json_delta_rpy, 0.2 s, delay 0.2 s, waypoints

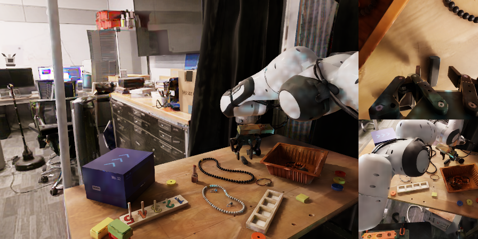R 648 -413 26, 0 -1 -100, 65 76 -1, 50. Camera 128 478 466, 70 -67 -25, -69 -72 -3

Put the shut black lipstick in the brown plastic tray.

{"arm": {"position": {"x": 4.4, "y": -3.9, "z": -7.3}, "rotation": {"roll": -0.2, "pitch": -0.5, "yaw": -0.7}, "grip": 0.62}}
